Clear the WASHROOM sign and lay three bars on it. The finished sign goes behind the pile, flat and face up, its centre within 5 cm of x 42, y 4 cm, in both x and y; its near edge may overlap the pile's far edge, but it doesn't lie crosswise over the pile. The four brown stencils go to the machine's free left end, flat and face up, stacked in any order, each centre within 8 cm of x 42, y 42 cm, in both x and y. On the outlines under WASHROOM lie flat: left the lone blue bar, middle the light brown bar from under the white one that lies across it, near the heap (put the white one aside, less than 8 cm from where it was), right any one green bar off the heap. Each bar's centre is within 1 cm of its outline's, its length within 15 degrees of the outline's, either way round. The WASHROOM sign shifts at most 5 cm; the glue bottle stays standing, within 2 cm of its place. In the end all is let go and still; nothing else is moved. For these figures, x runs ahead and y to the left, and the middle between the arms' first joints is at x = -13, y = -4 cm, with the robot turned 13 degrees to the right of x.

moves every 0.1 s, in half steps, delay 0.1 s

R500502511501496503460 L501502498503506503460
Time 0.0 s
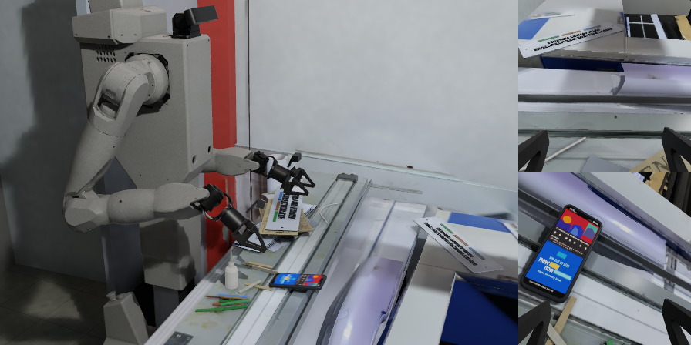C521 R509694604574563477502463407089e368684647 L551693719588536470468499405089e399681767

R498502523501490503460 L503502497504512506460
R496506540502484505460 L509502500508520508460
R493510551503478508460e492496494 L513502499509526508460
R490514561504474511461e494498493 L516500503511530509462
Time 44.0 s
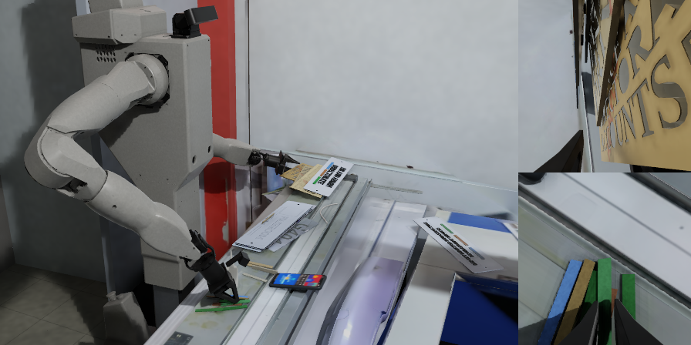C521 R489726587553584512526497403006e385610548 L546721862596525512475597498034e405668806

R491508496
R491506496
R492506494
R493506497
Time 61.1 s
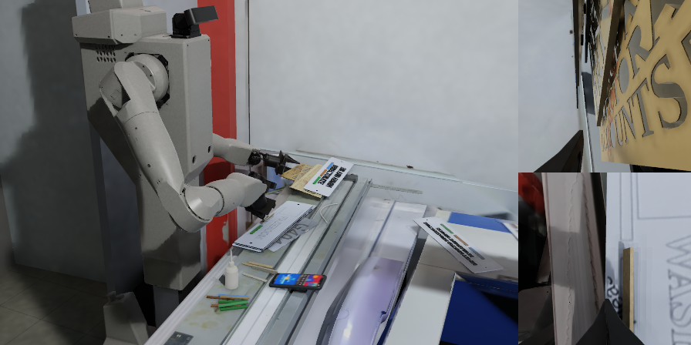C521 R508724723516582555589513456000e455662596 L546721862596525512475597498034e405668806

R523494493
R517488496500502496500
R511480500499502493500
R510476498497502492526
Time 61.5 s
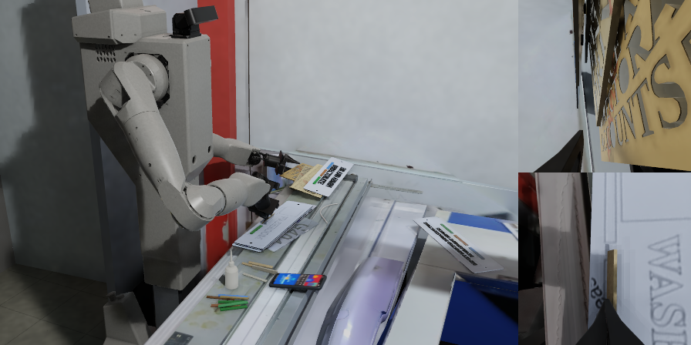C521 R511723722517582554589511455000e456661595 L546721862596525512475597498034e405668806

R507472499498500495526e514486493
R507482499499500497519e514486493
R512488499
R507494499
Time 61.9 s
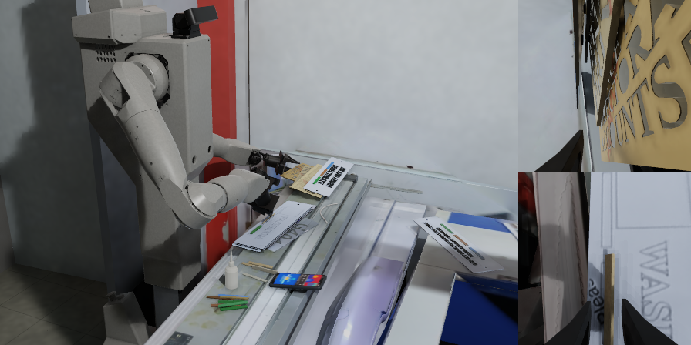C521 R512719721520582553589508455024e458659594 L546721862596525512475597498034e405668806

R502496501
R502496501
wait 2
R500504500501500498476
R498508499499500497476
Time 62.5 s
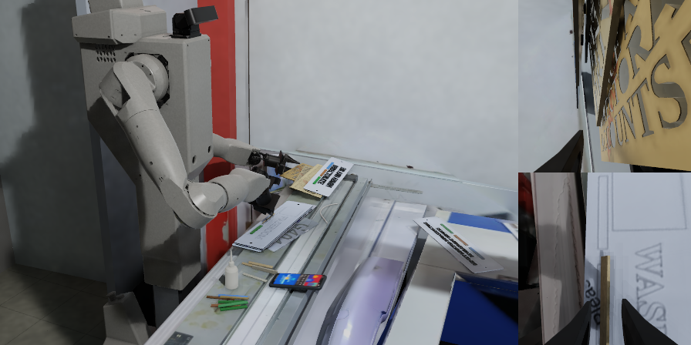C521 R512719721520582553589508455018e458659594 L546721862596525512475597498034e405668806

R499510497498500499488
R499514497
R503512499
R507514499
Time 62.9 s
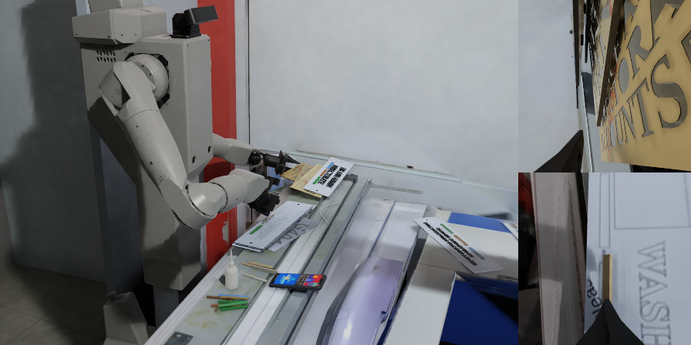C521 R512720721520582553589507454000e458659594 L546721862596525512475597498034e405668806

R506514496
R505512498
R503512499
R503516499
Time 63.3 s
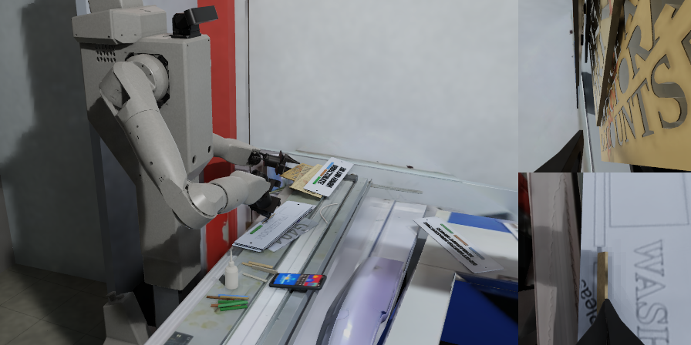C521 R513722721521582553589507454000e458659594 L546721862596525512475597498034e405668806

R499514497
R497510497
R500494500
R502486501
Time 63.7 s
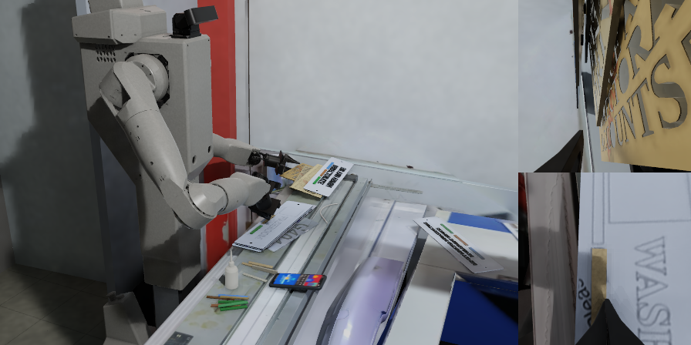C521 R513723721521582553589507454000e458659595 L546721862596525512475597498034e405668806

R500476500500500500526
R499466502500500500526
R500476500501500498520
R501494498
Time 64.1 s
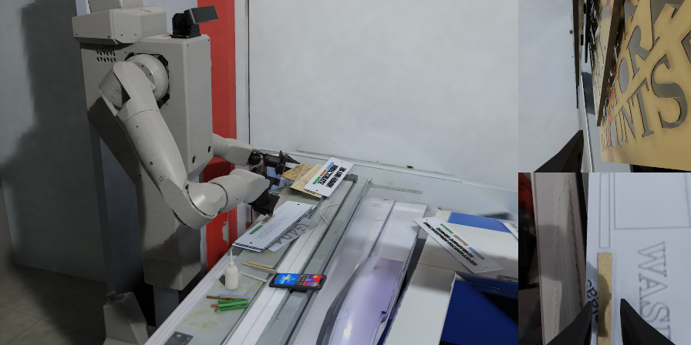C521 R512719721520582553589508455023e458659595 L546721862596525512475597498034e405668806

R504500495
R503500497
hold
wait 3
R505490504500500500540
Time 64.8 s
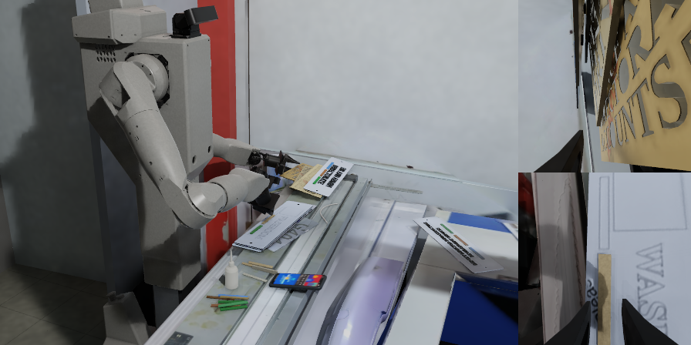C521 R512719721520582553589507454025e458659594 L546721862596525512475597498034e405668806

R508478508500500500540
R515462520500500500531
R522448534503500499512
R531444553506498496500e548486530
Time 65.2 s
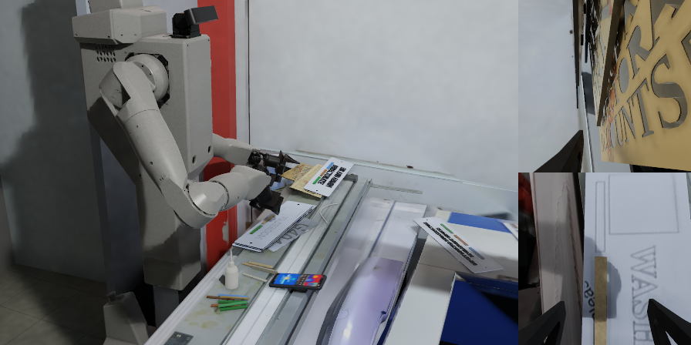C521 R514715722521583552588507454067e459658595 L546721862596525512475597498034e405668806

R534448563509498495500e555482535
R541454566510498493500
R544462563508498492500
R530474550507498494500
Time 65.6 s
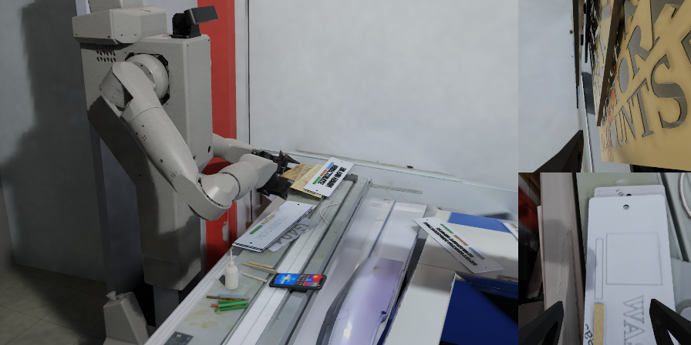C521 R521705733523579557589506455069e468656602 L546721862596525512475597498034e405668806

R529474552509498495500
R536472557509498495500e540486539
R536476548507500494500e539482535
R538464554508498492500
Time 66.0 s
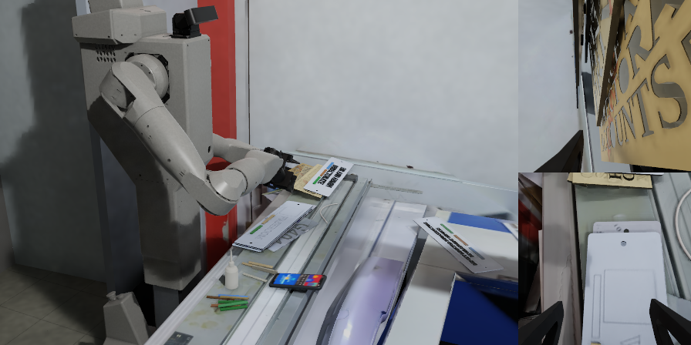C521 R528702742525575561589506456069e473655609 L546721862596525512475597498034e405668806

R538468558510498493500
R532476551506500496500
R529474554507500494500
R533470558509498495500
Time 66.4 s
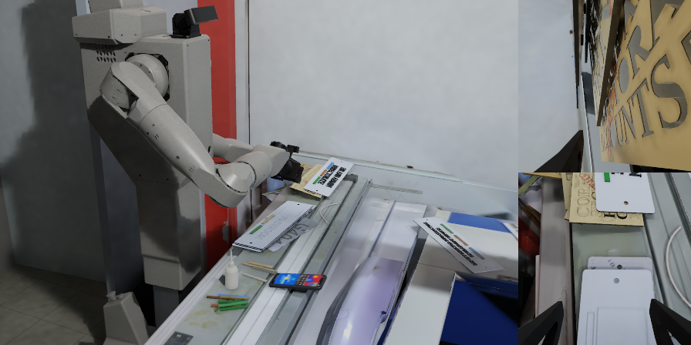C521 R534696752528571565590504456069e479653616 L546721862596525512475597498034e405668806

R532474551509498495500
R536468553507498494500
R539466556510498493500
R535472550507500494500
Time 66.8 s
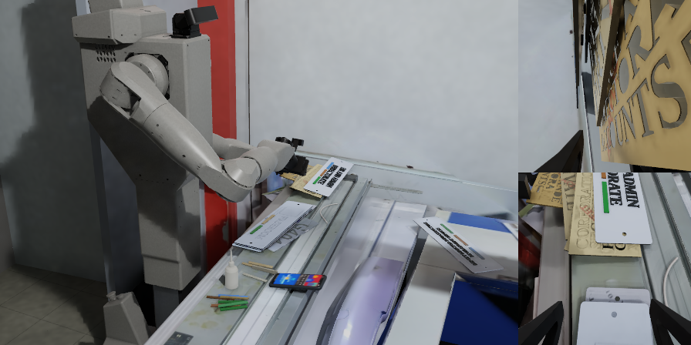C521 R541692762530566569590503457069e483652624 L546721862596525512475597498034e405668806

R530470555509498495500
R533470558510498493500
R532472551507500494500
R526472546506500496500
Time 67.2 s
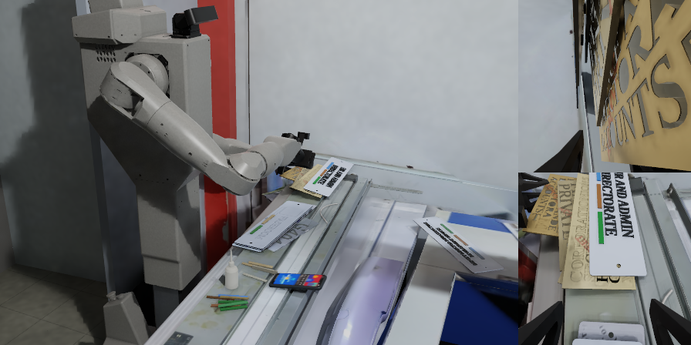C521 R548687771532561572590502457069e487650632 L546721862596525512475597498034e405668806

R521476542506498496500
R520482533504498495500
R517484527e501504529
R512486523503500497500e498506525
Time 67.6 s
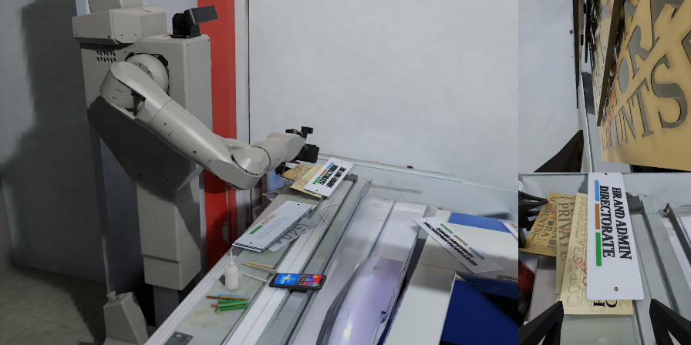C521 R552683778534558574591501458069e489649639 L546721862596525512475597498034e405668806

R508490521
R501498518
R504498517502498501500
R505494518
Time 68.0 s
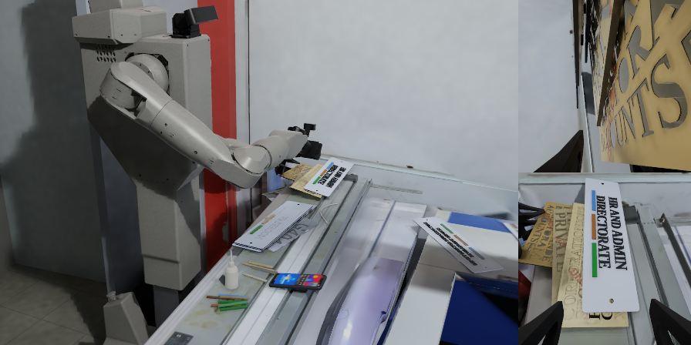C521 R555681781535556575591500458069e489649642 L546721862596525512475597498034e405668806

R506492516503500499500
R505492513
R502494510
R502498505
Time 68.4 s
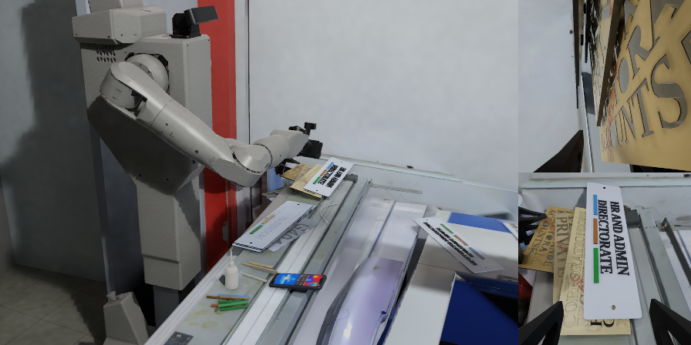C521 R556680783535555576591501458069e490648644 L546721862596525512475597498034e405668806

R500498504
R500498504
R498498504
hold
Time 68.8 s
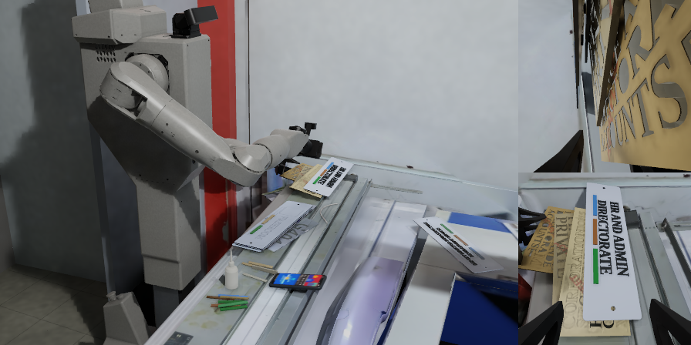C521 R556680783535555576591501458069e490648644 L546721862596525512475597498034e405668806

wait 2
L505500493500514500500
L507500488500530500500
L509500489501538503500
L509494500504536502500
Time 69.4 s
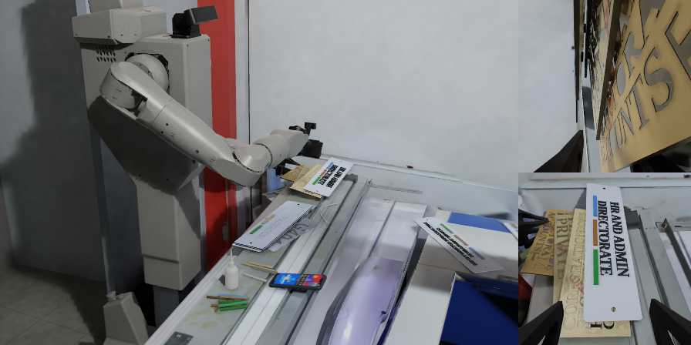C521 R556680784535555576591501458069e490648645 L547722858597525498475597499034e407667809

L507490499503530493500
L503492497502524486500
L502496496498520484500
L502498496498518486500
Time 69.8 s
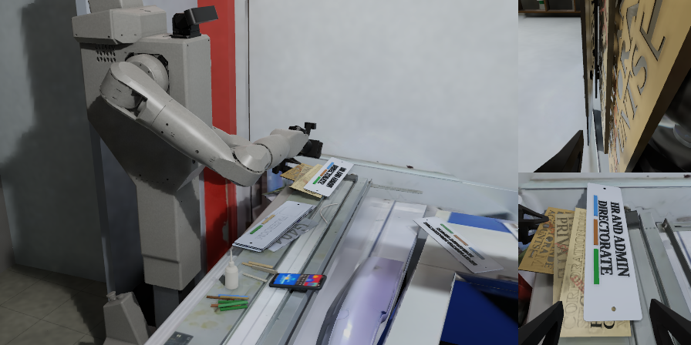C521 R556680784535555576591501458069e490648645 L547720857596518479483598505034e412662817

L502502501499510493489
L505506502501502498489
L504508502501500498483e510488517
L502512501500500500489e509484519
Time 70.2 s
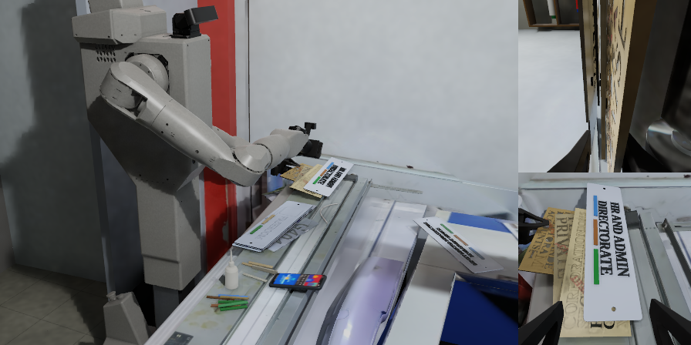C521 R556680784535555576591501458069e490648645 L547722857595513473488599505020e415662819

L502508505502502501483
L502502510501500498489
L499502506500500500494
L503500503500500500494
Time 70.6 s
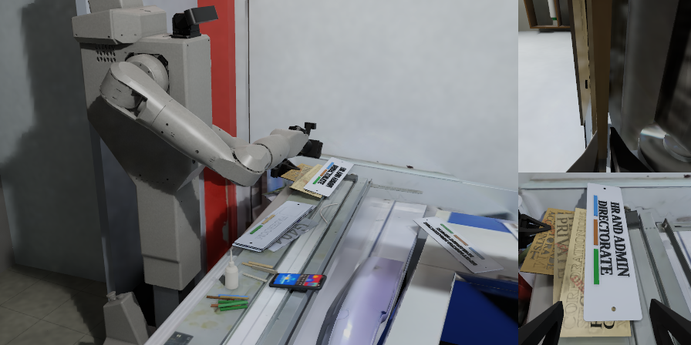C521 R556680784535555576591501458069e490648645 L547724856595513472488599505007e417661821

L500500504500500500494
L501500503
L503498503
L503498503
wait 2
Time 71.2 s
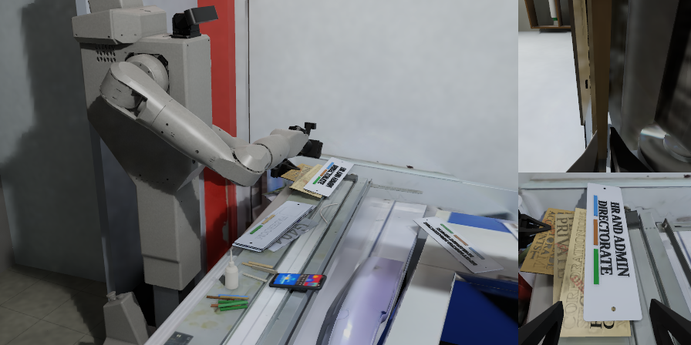C521 R556680784535555576591501458069e490648645 L547724856595512472488599505007e417661821

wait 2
L501500492500494500494
L499498482502490501494
L494500469500484500494
L486502457496482498494
L485502450496480498494
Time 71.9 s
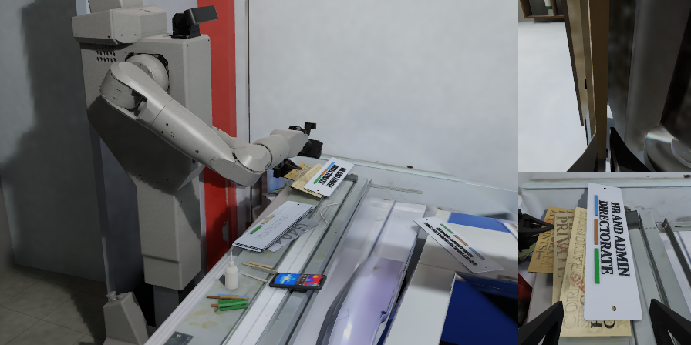C521 R556680784535555576591501458069e490648645 L549723855597514481487599506007e413662818

L486502448498482499494
L488502447498484499494
L489502449496484498494
L492502464498490499494
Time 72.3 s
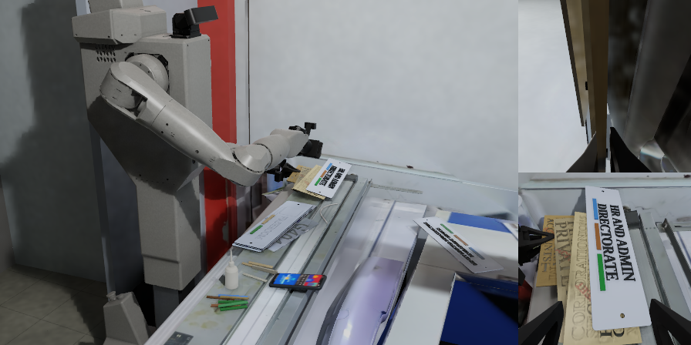C521 R556680784535555576591501458069e490648645 L547723847599514495487599504007e406666809

L494502469498492499494
L493504471498492499494
L496502470498492499494
L497500472498494499494
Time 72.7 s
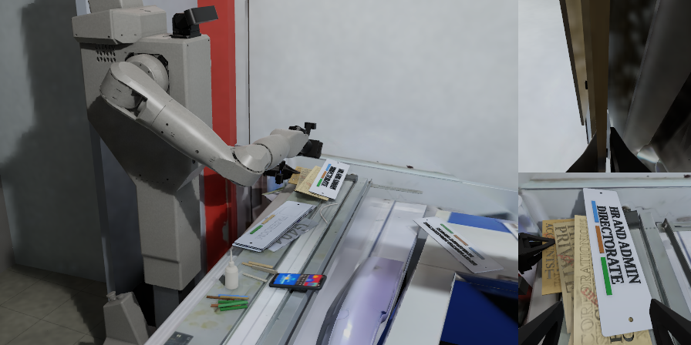C521 R556680784535555576591501458069e490648645 L547723843599514502486599503007e402669804

L497500477
L497500477498498499494e493514471
L495500476498496499494e491514466
L497500472497494497494
